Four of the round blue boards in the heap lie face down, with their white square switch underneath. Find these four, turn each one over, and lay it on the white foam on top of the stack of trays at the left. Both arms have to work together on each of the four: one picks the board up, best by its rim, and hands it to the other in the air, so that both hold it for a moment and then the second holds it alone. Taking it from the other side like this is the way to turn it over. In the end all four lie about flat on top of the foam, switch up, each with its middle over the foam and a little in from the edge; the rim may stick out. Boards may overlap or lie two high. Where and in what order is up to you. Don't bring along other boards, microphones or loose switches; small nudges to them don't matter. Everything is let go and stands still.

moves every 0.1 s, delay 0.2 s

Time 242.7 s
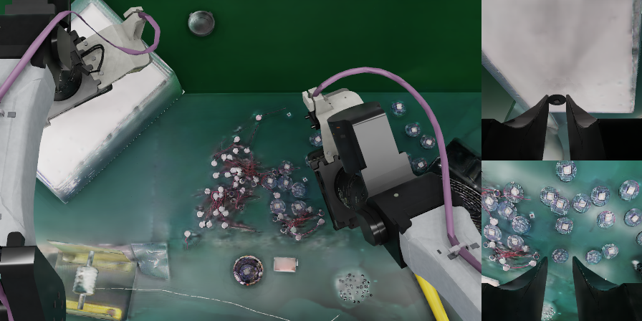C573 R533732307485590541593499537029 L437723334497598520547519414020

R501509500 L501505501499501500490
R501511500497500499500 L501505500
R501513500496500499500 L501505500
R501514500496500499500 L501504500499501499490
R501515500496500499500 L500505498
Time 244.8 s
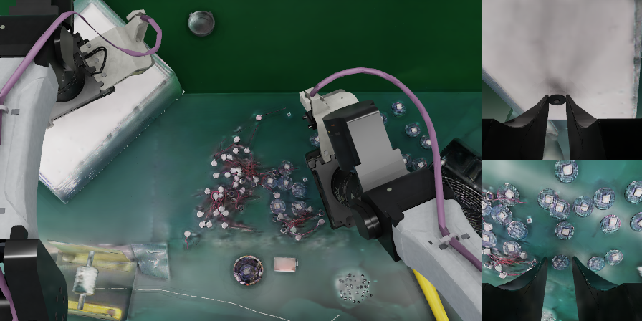C573 R533735307486591539593499537029 L438726335498598518546517413020

R500502498499500500484 L500501500500500501514
R500502498499500500486
R500502498499500500488
R500502498499500500492
R501502498499500500492
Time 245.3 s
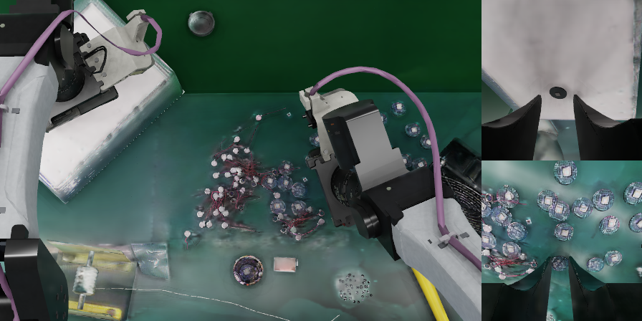C573 R533735308486591539593498537020 L438726335498598518546516413037

R501502498499500500492
R501502498
R500502498
R500502498
R501502498
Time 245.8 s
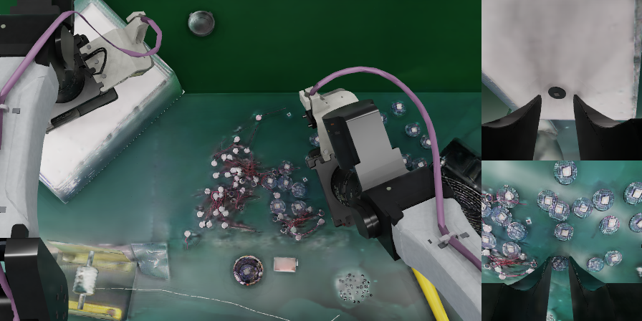C573 R533735308486591539593498537020 L438727334498599517546516413037

R501502498 L500498501
R501502498
R501502498 L500498501
R501501498 L500498501
R501502498 L500498501
R500501498
R500502498 L500498501
R500501498 L500498501
R501502498 L500498501
R501501498 L500498501
R501501498 L500498501
R501501498 L500498501
R501501498 L500498501
R501502498
R500501498
R500502498
R501501498
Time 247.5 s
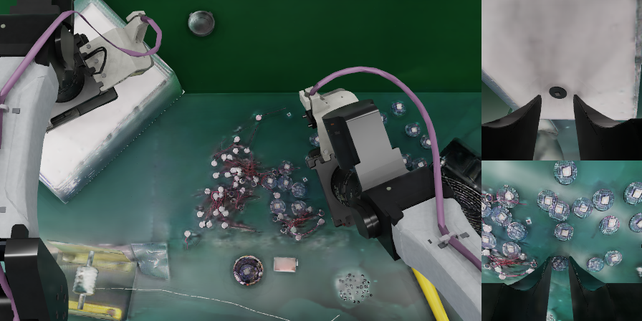C573 R533735308486591539593498537020 L438727335497598517546516413037

R501498498500500500490 L500497500501500500500
R501494498501500501490 L500493500
R501489498502500501490 L500488499502500500500
R500483498503500502490 L500482500504500499500
R499477498502500505490 L502477499505500496500
R498470499501500508490 L504471497505501493500
R493461505500500516490 L509466493507502486500
R487452513500500523490 L512466490508503480500
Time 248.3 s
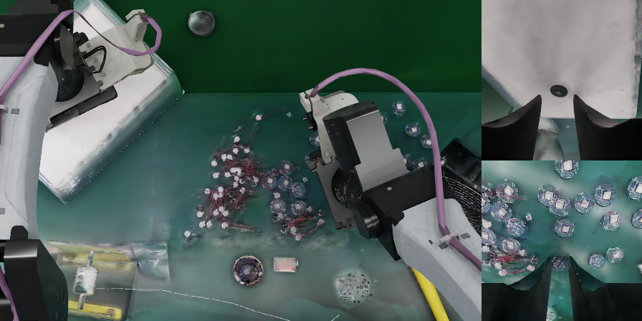C573 R534735306486592536593500537020 L438725335498598519546517413037

R479444520501500528490 L516467485508504476500
R472441522501500530490 L522468484509506474500
R466443519499499531490 L530471480509507473500
R464447517497499531490 L535472479509507472500
R463452515495499531490 L538471476509507471500
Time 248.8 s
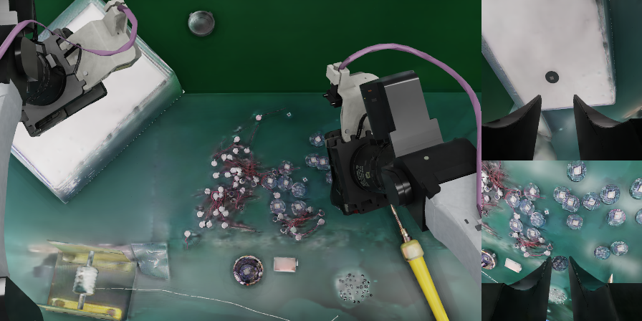C573 R531725307465590528591525533020 L442714331520594528549515414037

R462453514494499530490 L539471475508507471500
R461452514494499531490 L540472473508507471500
R460450514495499531490 L542473472508506470500
R461451512494499531490 L543474471507506470500
R461451512494500530490 L543474470505506470500
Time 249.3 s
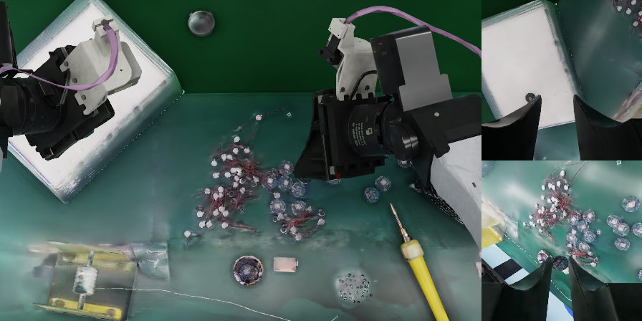C573 R517713312437576518577558527020 L455705324550578537547512412037

R461452510493499530490 L542476471505506470500
R461453507492499530490 L543478471505506470500
R463455504492498530490 L542481471503507470500
R463458499490498530490 L541483470501507470500
R466465492487496529490 L540486472500508470500
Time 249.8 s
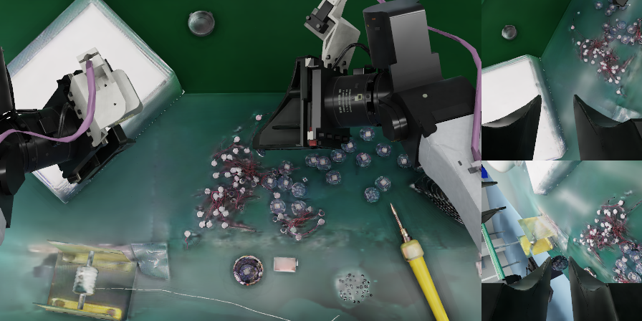C573 R504704319415551514553583518020 L469698319573552545546511412037

R470476485482495528490 L539489471498509470500
R477487482479495526490 L533494472495510471500
R482492481476495524490 L527499473492511472500
R489494481475495519490 L521504475489510477500
R492496484476495514490 L518517477482510481500
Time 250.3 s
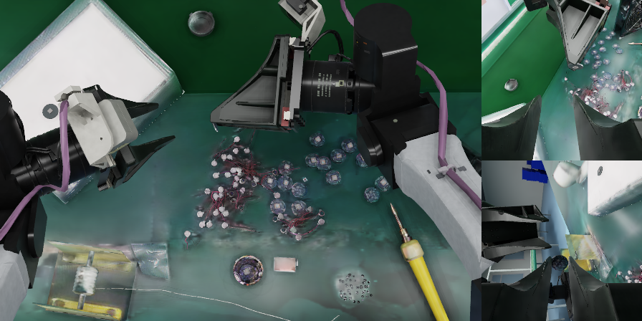C573 R492694322402515512517597519020 L481689318587514547544517412037

R496494488481496508490 L517524482480507488500
R497492491488497504490 L517522486481505493500
R497490492494498502490 L514515489487504496500
R497490493 L512512493493502498500
R497491493 L511512496495501499500
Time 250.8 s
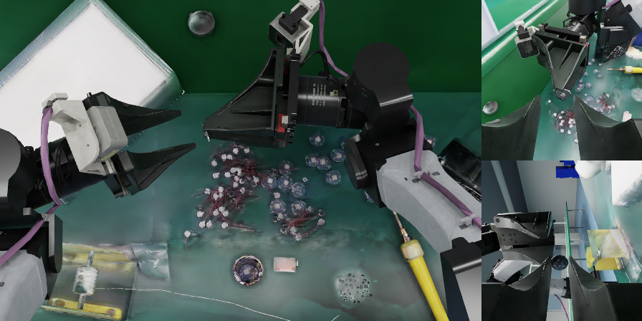C573 R490695319400503508502600497020 L486689315592500539539504408037

R497491493502498501490 L510511497496501500500
R498491494503498501490 L509511498497501500500
R499491496503499501490 L508510500497500500500
R500491497 L507509500
R500492498 L505507500
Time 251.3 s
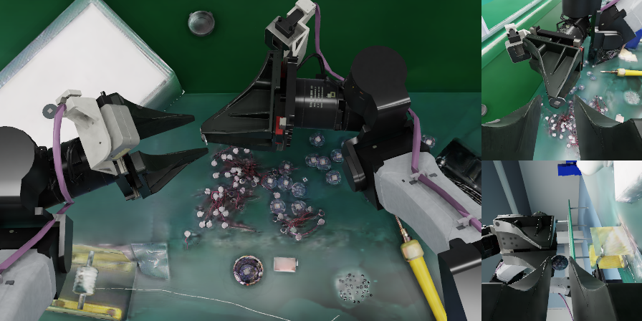C573 R489695318400502507502600495020 L490689314593500537537501407037

R500491499 L503507500
R500490499 L503507500
R500491500 L503507500
R500494500 L503507500
R500498500 L502506499
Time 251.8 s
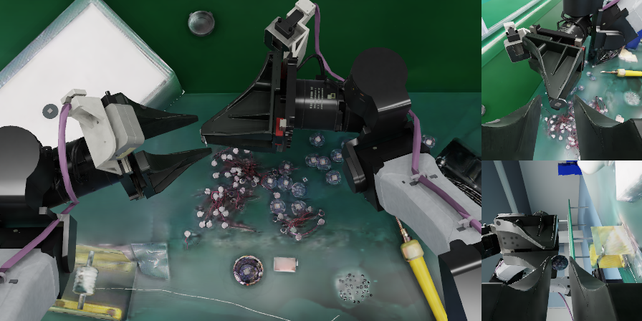C573 R489694317400502507501600496019 L490690314593500537537500407037

L501504499
L501502499
L501502499
L500502499
L500502499
L500502499
L500502499
L500502499
L500502499
L500502499
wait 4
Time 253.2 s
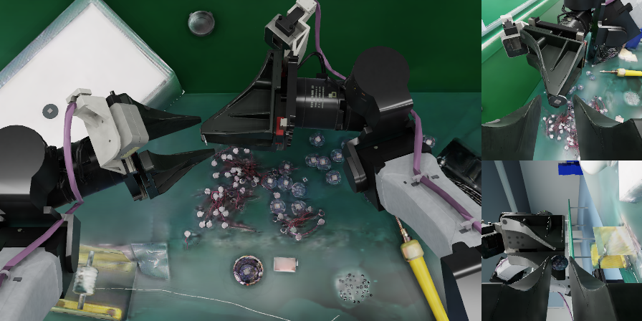C573 R489693317400501507501600497019 L491691315593501538538499407037

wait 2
L500500500500500500492
L500500500500500500492
L500500500500500500484
L500500500500500500484
L500500500500500500485
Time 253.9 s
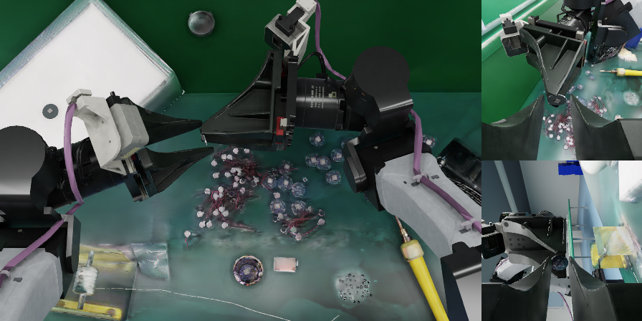C573 R489693317400501507501600497019 L491692314593501538538499407028

L500500500500500500487
L500500500500500500492
L500500500500500500492
L500500500500500500492
hold
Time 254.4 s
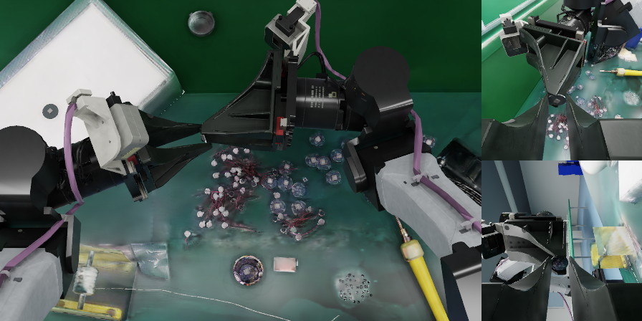C573 R489693317400501507501600497019 L491692314593501538538499407020

hold
hold
R500500500500500500514
R500500500500500500510
R500500500500500500506
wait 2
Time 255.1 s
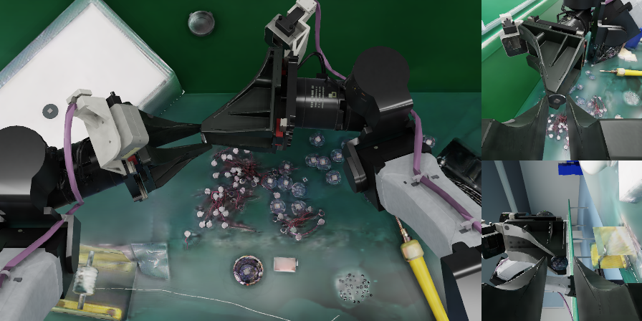C573 R489693317400501507501600497029 L491692314593501538538499407020

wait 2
R501500501502500497500 L498500500498498501490
R503500501503500494500 L497500499496495503490
R507498503508499488500 L492498500493491506490
R510491505515499484500 L489489501495487509490
R516484509525498484500 L481483506499485511490
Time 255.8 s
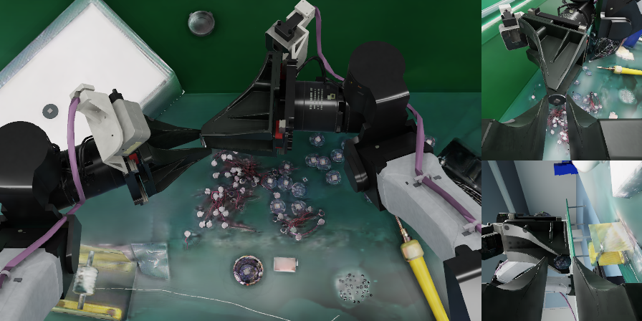C573 R490697316401509506508599489029 L491696314592506539540488409020

R519482513532497484500 L475479512501484513490
R525492516532497482500 L468481520501484514490
R527502517530498481500 L464480527502483514490
R528510516529498480500 L457482532502483514490
R528513514527498479500 L455485533500482514490
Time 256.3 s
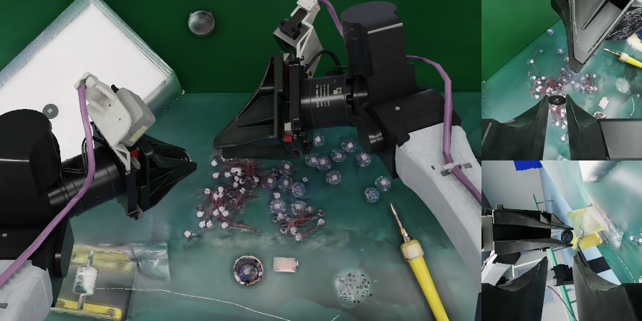C573 R496697314407536502536593500029 L484702313580532551559474424020

R527515513524498478500 L454489536499483514490
R527514513523498478500 L454497537497484514490
R522506514519499484500 L464499529498488511490
R521507512517499484500 L464501528498488510490
R522511508515500483500 L463500530496487511490
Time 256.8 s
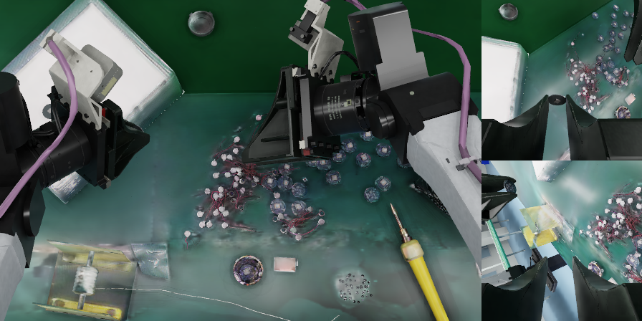C573 R503706314417556506556581519029 L470703321564550559575476439020

R519509506511500485500 L468497527498489509490
R520516502510501483500 L465500528497488510490
R522524500509501481500 L463503529495487510490
R517521499507501484500 L468500527497489508490
R515522500508500483500 L466503526496487509490
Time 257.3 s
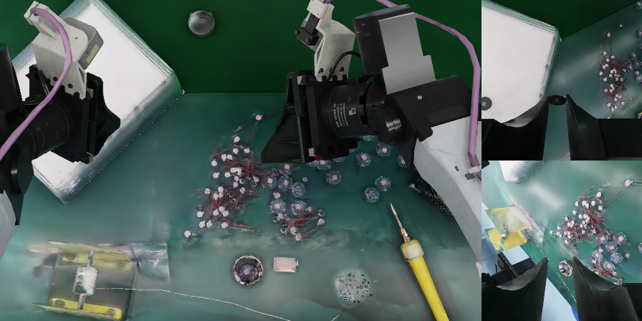C573 R510710315429569515569564532029 L460709328549564559586478453020

R515524499509500481500 L465505527493486510490
R513518499507500485500 L471500524496488508490
R513519499507500484500 L471502523496487508490
R513519501508500483500 L472502520495486508490
R512517500507501485500 L475500521496487508490
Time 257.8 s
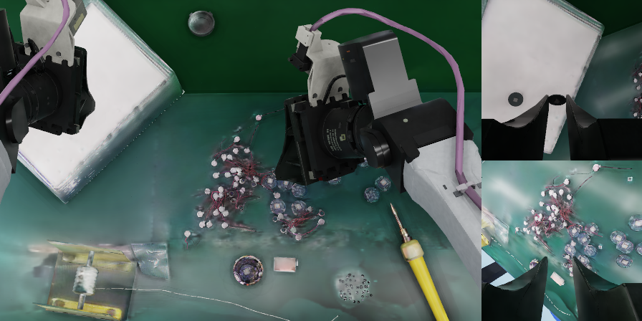C573 R514719313444580521580546539029 L451716335533576555593483467020

R510517500507501485500 L478503517495487508490
R510515501507501485500 L481502515495488507490
R509514501506501485500 L483501515496489507490
R509511502505501487500 L486498514498490506490
R508510503506502487500 L490497512497490506490
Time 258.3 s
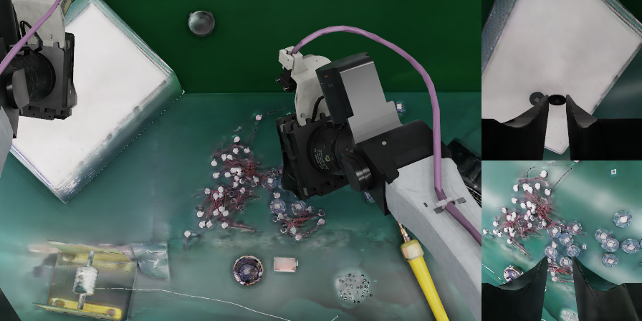C573 R517726312458586528586528544029 L444721338518585549598490482020

R508510503506502487500 L494497511496490506490
R507510501506501486500 L496498511496490507490
R506507502505501488500 L496497510498491506490
R507506503505502488500 L495496509498491506490
R507506503505502488500 L495494508498491505490
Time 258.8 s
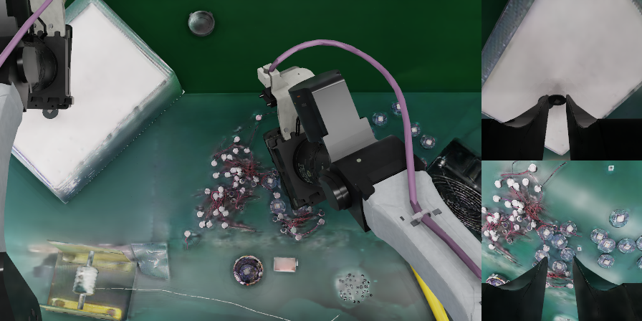C573 R517730311470589534588512547029 L441724340506591541600496494020

R507505502504502491500 L496493509500494504490
R506505502502502494500 L497493508502496502490
R507503502501502496500 L498492507503498501490
R505502502501502497500 L498491507503498501490
R504502502 L498491506
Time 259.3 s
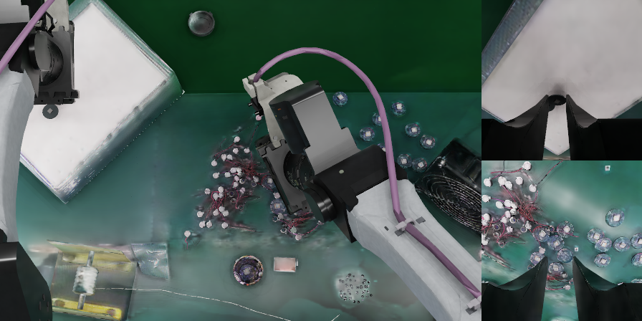C573 R517731312478590538588501547029 L441726340499593537600501501020

R504502502 L499491507
R503502501 L499493505
R502502501 L500495503
R501502500
R500502500
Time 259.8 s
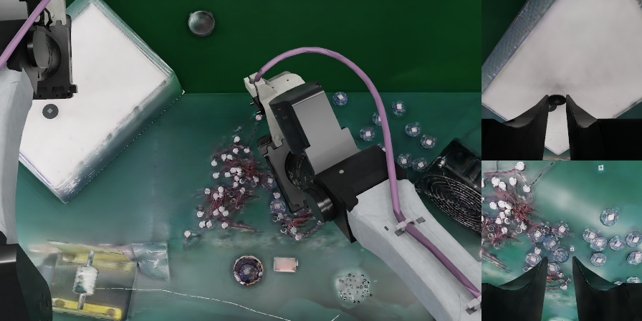C573 R518731312480590539589499546029 L440724342498592539600501502020

R500502500
hold
R500502500
R500502500
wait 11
R500505500498500500500 L500503500
R500508499 L500505500499500500490
R500508500 L500506500
R500505501499500500500 L500508500
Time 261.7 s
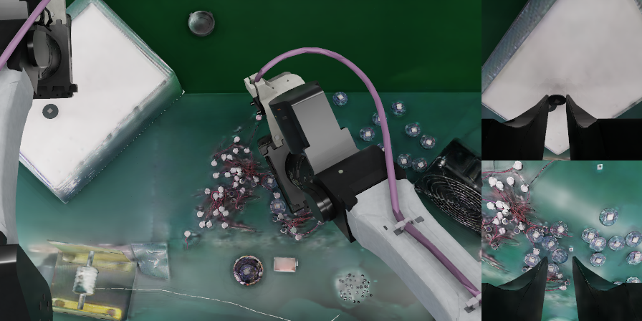C573 R519732312481590539589499546029 L440724342498592539600502502020

R500505500 L500509500498500500490
R500505500498500500500 L500509500
R500504500 L500509500
R500503501 L500508499
R499502501 L500506499
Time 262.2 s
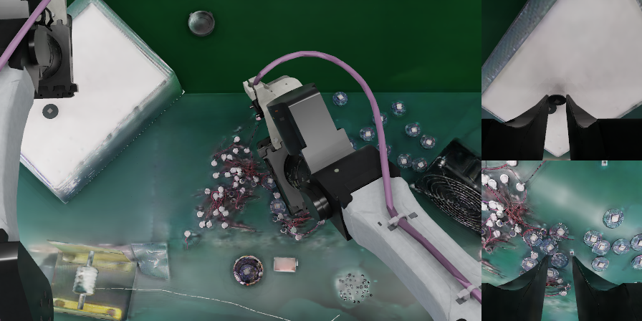C573 R519735312482591537589499546029 L440725342498592538600502502020

R499502501 L500506499
R499502501 L500506499
R499502501 L500506499
R499502501 L500506499
R500502501 L500506499
R500502501 L500506499
L500506499
L500506498
L500506497
L500504498
